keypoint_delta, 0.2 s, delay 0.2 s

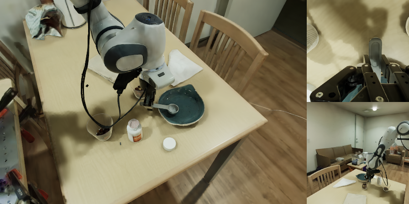R -9 582 455, 0 100 -2, 17 2 99, 21. Camera 620, 0 78 63, 100 0 0

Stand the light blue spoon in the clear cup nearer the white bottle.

R499500500504501524497499482
